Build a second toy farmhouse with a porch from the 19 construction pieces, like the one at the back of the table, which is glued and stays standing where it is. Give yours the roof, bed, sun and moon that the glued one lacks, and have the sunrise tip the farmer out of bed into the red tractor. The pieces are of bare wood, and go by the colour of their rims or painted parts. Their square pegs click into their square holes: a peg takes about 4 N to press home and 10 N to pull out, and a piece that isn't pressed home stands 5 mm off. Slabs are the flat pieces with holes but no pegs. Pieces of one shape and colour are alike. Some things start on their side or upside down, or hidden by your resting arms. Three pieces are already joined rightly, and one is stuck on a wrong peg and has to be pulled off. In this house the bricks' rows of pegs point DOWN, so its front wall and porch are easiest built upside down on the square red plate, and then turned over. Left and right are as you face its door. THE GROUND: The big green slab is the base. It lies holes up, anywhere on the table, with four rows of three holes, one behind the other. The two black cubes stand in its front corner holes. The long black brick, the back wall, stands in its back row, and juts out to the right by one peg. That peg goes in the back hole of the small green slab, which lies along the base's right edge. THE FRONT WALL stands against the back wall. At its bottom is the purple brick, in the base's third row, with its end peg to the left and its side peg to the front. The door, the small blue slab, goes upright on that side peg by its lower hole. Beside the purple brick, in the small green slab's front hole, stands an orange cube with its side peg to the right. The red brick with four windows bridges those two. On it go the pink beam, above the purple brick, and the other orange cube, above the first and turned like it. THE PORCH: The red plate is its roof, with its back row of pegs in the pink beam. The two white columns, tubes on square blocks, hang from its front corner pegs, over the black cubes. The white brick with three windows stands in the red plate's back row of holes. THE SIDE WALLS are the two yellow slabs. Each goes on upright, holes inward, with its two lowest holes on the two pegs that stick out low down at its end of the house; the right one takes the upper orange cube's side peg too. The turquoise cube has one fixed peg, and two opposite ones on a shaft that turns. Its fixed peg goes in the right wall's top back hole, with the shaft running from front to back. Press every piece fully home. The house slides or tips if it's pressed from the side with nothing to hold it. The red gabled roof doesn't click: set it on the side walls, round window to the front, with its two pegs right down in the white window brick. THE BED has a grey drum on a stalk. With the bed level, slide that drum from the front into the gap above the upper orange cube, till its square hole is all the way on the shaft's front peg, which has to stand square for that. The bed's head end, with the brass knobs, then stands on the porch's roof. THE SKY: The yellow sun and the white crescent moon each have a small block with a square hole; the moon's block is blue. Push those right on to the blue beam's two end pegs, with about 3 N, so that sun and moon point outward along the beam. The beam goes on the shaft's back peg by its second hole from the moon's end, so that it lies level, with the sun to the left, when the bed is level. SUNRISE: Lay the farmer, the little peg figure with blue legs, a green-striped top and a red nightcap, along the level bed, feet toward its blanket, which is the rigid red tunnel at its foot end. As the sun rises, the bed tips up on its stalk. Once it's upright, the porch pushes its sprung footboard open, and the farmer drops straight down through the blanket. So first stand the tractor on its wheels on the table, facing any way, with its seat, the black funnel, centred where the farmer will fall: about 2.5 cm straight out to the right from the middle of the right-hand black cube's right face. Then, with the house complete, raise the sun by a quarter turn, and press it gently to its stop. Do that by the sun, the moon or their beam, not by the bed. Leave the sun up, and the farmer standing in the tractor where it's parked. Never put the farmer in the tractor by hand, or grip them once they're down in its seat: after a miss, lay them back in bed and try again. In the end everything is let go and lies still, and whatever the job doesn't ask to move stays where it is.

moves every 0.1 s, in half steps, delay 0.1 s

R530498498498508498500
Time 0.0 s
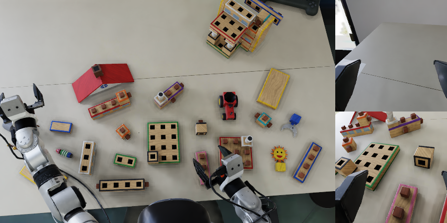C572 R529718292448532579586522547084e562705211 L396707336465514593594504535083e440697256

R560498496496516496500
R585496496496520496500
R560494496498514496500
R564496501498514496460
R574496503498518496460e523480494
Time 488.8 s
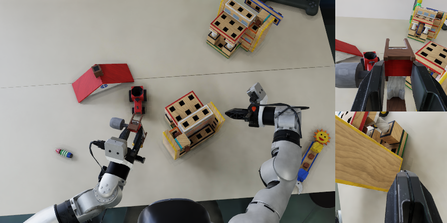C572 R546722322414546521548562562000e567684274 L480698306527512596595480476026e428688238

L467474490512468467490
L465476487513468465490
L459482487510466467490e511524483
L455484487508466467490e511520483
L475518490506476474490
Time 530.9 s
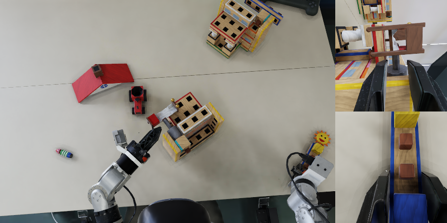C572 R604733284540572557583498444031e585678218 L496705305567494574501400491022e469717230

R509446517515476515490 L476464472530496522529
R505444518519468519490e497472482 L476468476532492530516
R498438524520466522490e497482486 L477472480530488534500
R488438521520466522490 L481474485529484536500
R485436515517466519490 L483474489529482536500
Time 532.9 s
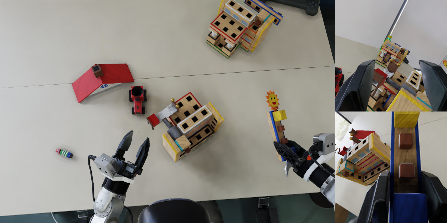C572 R571693294442540571578554533031e587669220 L485686297540479589578456455050e469715215

R437452513515476517490 L497472492524486522500
R435454511513478517490 L497472492524488522500e483496489
R431452513513476517490e504518530 L497472492526488524500e479496492
R435456511513478517490e504522530 L496478494522488522500
R435460509511478517490 L494490500520486522500
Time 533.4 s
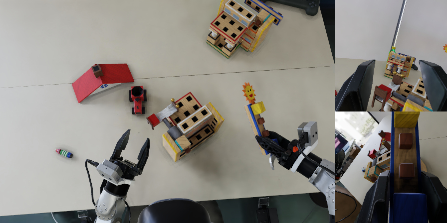C572 R556684297425526561563558553031e588670226 L485680296537469587587477455050e467714213

R433470505507476517490 L496496502518486523500
R433462509511476517490 L496498502518488523500
R433458509513478519490 L498496502518488523500
R431458509512476521490e498534550 L498496502520488526500e482498503
R437464507511478519490 L498496502518488523500e480500505
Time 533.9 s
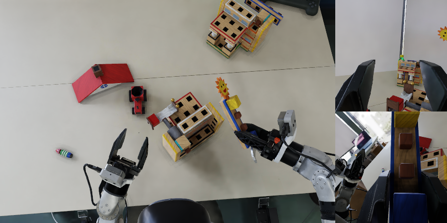C572 R541676299413512547544559567031e588672234 L484677296535461585592497461050e467714213

R437480505505478516490 L498496500518488525500
R433482507503476516490 L496494502520486526500
R437476505505478516490 L498496502518488523500
R437482505503476514490 L496496502518488525500
R433480507507474517490 L496496502520486528500
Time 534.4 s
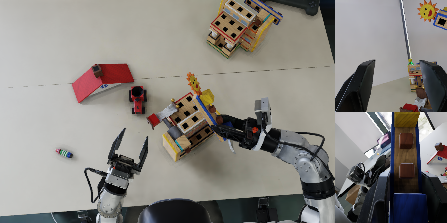C572 R525669300404496528521558579031e584682250 L484675295537454581593520469050e464714215

R443480506507478515490 L496498504518488525500
R441480506509478517490e457536561 L496496504520486526500
R435474505511474519490e445538570 L496496504522486530500
R448478504511478513490 L496498502516488523500
R450484504511478513490 L496498504518486525500
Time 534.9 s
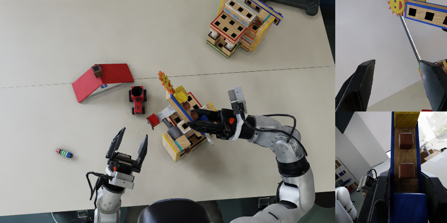C572 R511664301402482507496553584031e576688263 L484673295540448576589541481050e462715218

R440482504513472517490 L494496504522484530500
R452478502513478515490 L496494504527484536500
R478490502508492507490 L496494504527484536500
R496492500 L496494504529482536500
R498486498506500504490 L494494504529482536500
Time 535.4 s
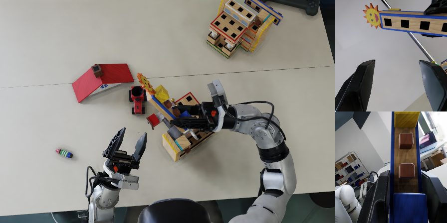C572 R503664301403476495483550585031e569690270 L484670295544444570580560497050e459715222

R498486498e488506505 L496494506529482536500
R498486498e487508507 L496494506529482536500
R500488498 L496494506528482534500
R500492500 L494494506527482536500
R498494498 L493492508529482536500
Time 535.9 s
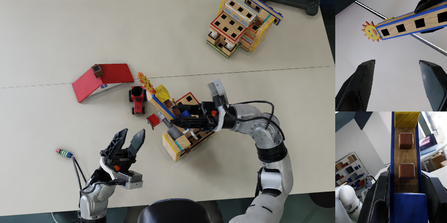C572 R503663301403475494483548586031e568691270 L484667295553441561559577523050e455714227

R500496500 L493492510530482534500
L493494510530482534500
L493494510528482534500
L495494510528482534500
L495492510530482534500
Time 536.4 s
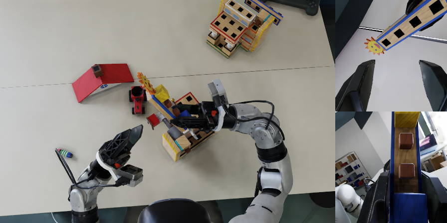C572 R503662301403475494483547586031e567691270 L485665295563443553535582546050e451713233

L493492510530482534500
L493492512530482534500
L495492512530482532500
L495492514530482532500
Re490506503 L495492514530480534500
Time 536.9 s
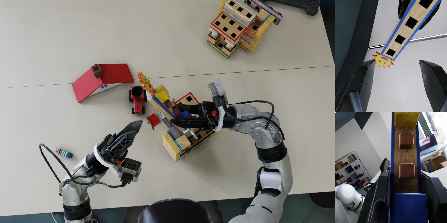C572 R503662301403475494483547586031e567691270 L487663296571448547512575565050e448711238

Re490508503 L497492514530480534500
L501490514530482532500
L505488512532484534500
L507488511524488526500
L509488511519494517500
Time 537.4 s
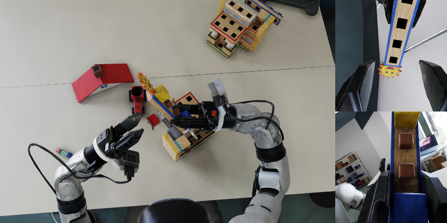C572 R503662301403475494482547586031e566691270 L489661298579457544486558580050e446708244

L509490509513496509500
L509492509509498509500
L507492511507498509500
L509490509510498507500
L505494510508498507500
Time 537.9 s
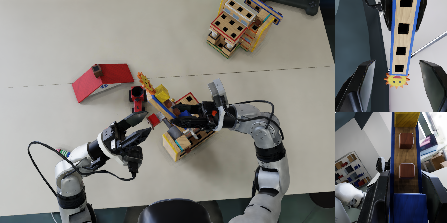C572 R503662301403475494483547586031e566692270 L492660298582460540483551585050e445706248

L499496510504496502500
L493494508
L491494509
L491494507
L491494507
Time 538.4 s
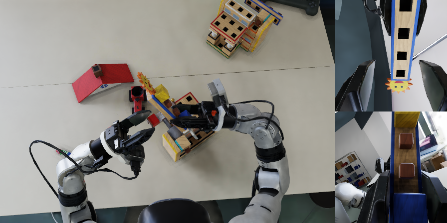C572 R503662301403475494482547586031e566692270 L494660298583461539482549586050e446706249

L491496507
L492496505
L494496504
hold
hold
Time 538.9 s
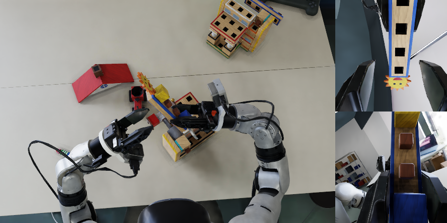C572 R503662301403475494482547586031e566692270 L493659299582460541481548585050e446706250

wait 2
L511494511500498498500
L522488522500498496500
L523494520
L523498518
L523496514
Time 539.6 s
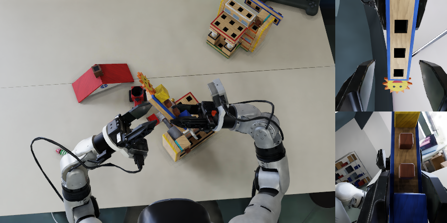C572 R503662301403475494482547586031e566692270 L495657302581458541481548586050e448705253

L525492512
L521496510
L519498509
L517498509
L514498507
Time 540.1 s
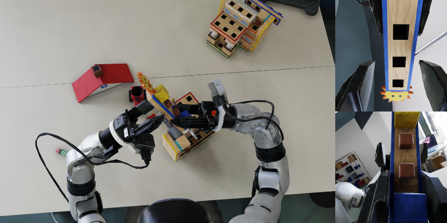C572 R503662301403475494482547586031e566692270 L499655304581458541481548586050e450705256

L514498505
L516498505
L514498505
L508500503500500500467
L506502500500500500467
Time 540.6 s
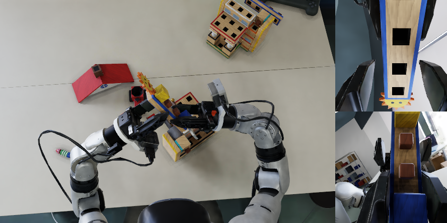C572 R503662301403475494482547586031e566692270 L501654305581458541481548585044e451704258

L504502500500500500479
L504502498500500500487
L506502498500500500487
L504502498500500500487
L504502498
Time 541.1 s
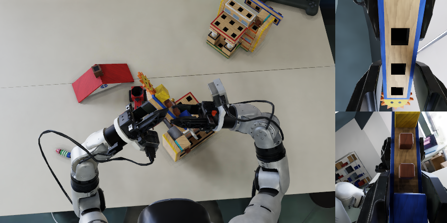C572 R503662301403474494482547586031e566692270 L501654305581458542481548585031e451704258

L504502498
L504502498
hold
R498500500500500498514
R498500500500500498514
R498500498500498500510
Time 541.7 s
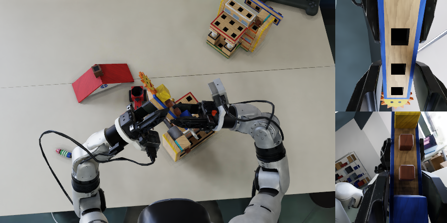C572 R503662302403475495483548586038e566692270 L502655305581459542481549585031e452704258

R500498496 L494494500
L494496500
L494496502
L496496502
hold
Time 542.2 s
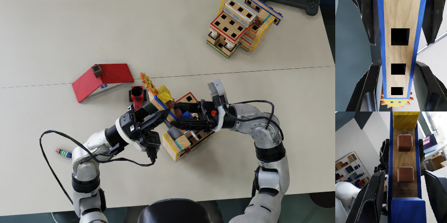C572 R503662301403475494482548586044e566692270 L502655305581459541481548585031e452705258

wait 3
R520504501
R538510503
R554516508
R557518510
R568502509498508496500
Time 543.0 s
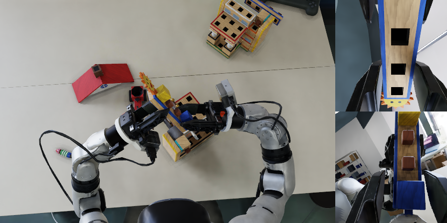C572 R509663301404474492481547586044e570690268 L502655305581458542481548585031e452704258

R575486510498512494500
R582474508498512494500
R558478506498508498500
R560484506496510496500
R568484505498514494500
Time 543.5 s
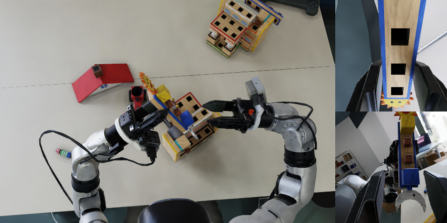C572 R523660302402478498488548587044e577684264 L502654305581458542481548585031e451704258

R584480506499518490500
R562490507498514494500
R564500505499520490500 L502496496488506501490
R572512503497526484500 L503492490478514502490
R566512503499526484500 L505492488478516502490
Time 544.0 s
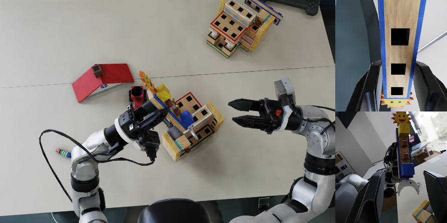C572 R539658302401487511503550587044e582678258 L502653305582461542483553583031e450703258

R530532500501526484500 L505502484474516502490
R498558496501530482500 L505508484470518504490
R486548493505524484500 L505510484474516504490
R473534492509518487500 L507514482476516502490
R460540497507518488500 L507518482476514502490
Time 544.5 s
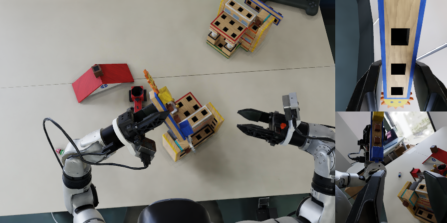C572 R541668301404498526522549584044e585681249 L502654303587470540489566575031e447700260

R450556496503518488500 L507522482474516502490
R464538497503514490500 L505518486480512503490
R490518495519506491500 L505528484476514502490
R513506493533500494500 L506540478468518504490
R521506491543500493508 L508552473460522503490
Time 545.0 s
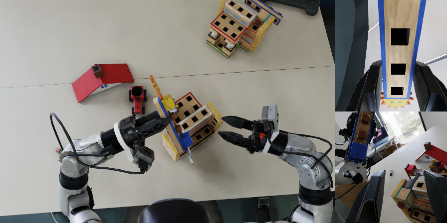C572 R533675299405501532530539587044e583690245 L503658299591479535495579562031e444699258

R519504489545500491508 L508554469460524505490
R515504487547498489505 L508556467460524505490
R511506485547498489500 L506556468460524505490
R509508485545498489500 L506554468460524503490
R505508484545498491500 L506552470460524503490
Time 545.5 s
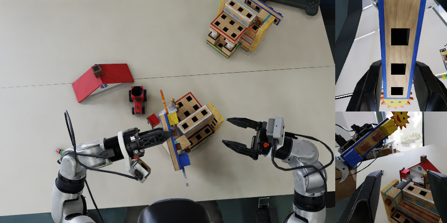C572 R535675296404494528528510596052e581694242 L505669293596491525499592539031e440698254

R503510484545498489500 L506548470458524503490
R499512482545498489500 L506544472458524503490
R495514482543496489500 L504536476458522503490
R493514481543496489500 L501530480458522503490
R489516481543496489500 L501516486474516502490
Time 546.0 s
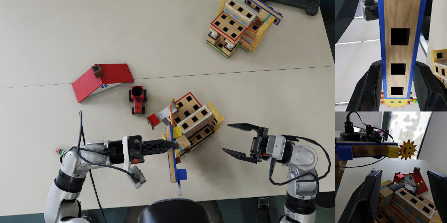C572 R534675291403490520522472593052e577700240 L506679288600501509499600507031e438697252

R487514483543496491500e493510491 L501506492486508499490
R483514481543494491500e496506494 L500500494
R483514481543494489500 L498498496
R481516481541496491500 L498498496
R479514482543496491500 L498498496
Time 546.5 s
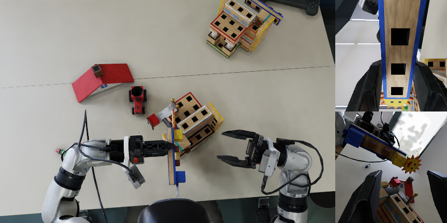C572 R531676287401489512517441579052e574703240 L506679287600501506499600501031e437695253

R477516482543494491500 L498498496
R475514482543494489500e502498502
R475516482541494491500e508494501
R473516482541494491500
R471514484540494495500
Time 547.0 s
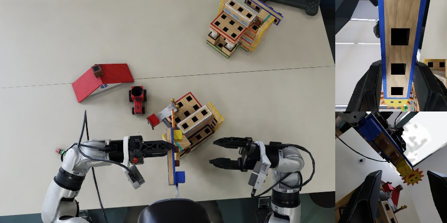C572 R526677283400492504509417555052e572704243 L506679287600501506499600500031e437695253

R471514484543494493500
R471516484541494491500e501496510
R471516486541494491500e507490511
R479514490527496494500
R480510493522496496500
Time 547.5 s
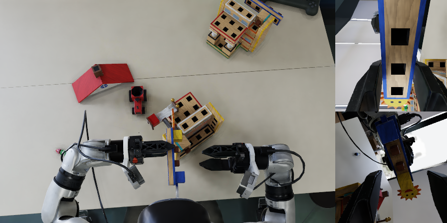C572 R521678280400496498503404528052e571705246 L506679287600501506499600500031e437695253

R480510493522498496500
R480510493524496496500
R486510493514498497500e506494502
R486510495512498495500e510490503
R484510495514498495500
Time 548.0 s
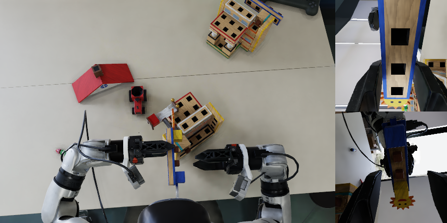C572 R517679279400499496500400510052e569705249 L506679287600501506499600500031e437695253

R482510495518496497500
R484508495518496497500
R490510497510498497500
R494510498
R498510498
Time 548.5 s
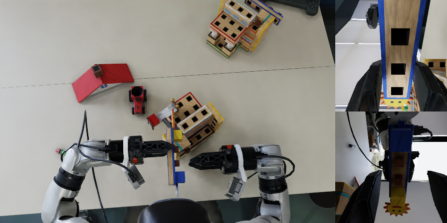C572 R515679278400501494499400497052e569705251 L506679287600501506499600500031e437695253

R498508498
R498506498
R498508498
R498506500
R500504500
hold
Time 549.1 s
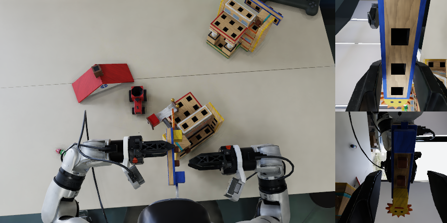C572 R514680278400502493498400498052e568705251 L506679287600501506499600500031e437695253

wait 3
R480500499498502502500
R466500497
R464500497
R468502498500502500500
R472500498
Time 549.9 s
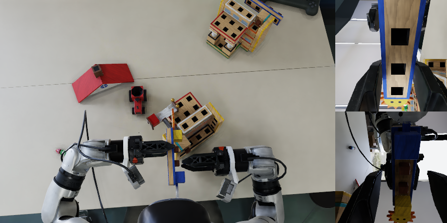C572 R510680278400501495499400500052e566707251 L506679287600501506499600500031e437695253

R474500498
R478500498500502500500
R478498498
R482498499
R482500499
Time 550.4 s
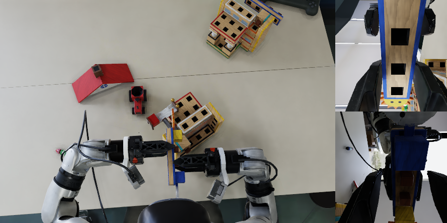C572 R505680278400500496500400500052e562709251 L506679287600501506499600500031e437695253

R482498499
R486496497
R492496497
R496496498
R498498498
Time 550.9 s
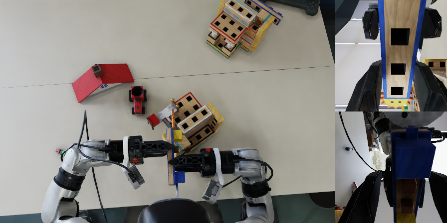C572 R503681278400500496500400500052e561710251 L506679287600501506499600500031e437695253

R498496498
R498496500502498502466
R498498498502498502466
R498500500500500502479
R500500500500500500488
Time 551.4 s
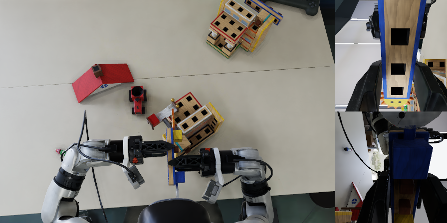C572 R503680278400500496500400500031e560710251 L506679287600501506499600500031e437695253

R500500500500500500488
R500500500500500500488
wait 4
L502500500500502500514
L502500500500502500514
L500502500500500500511
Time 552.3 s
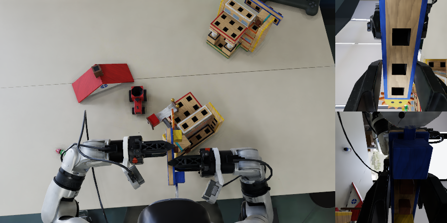C572 R503680278400499496501400500031e560710251 L506679287600500505500600501038e437695253

L498504504
L498504502
L500502502
hold
hold
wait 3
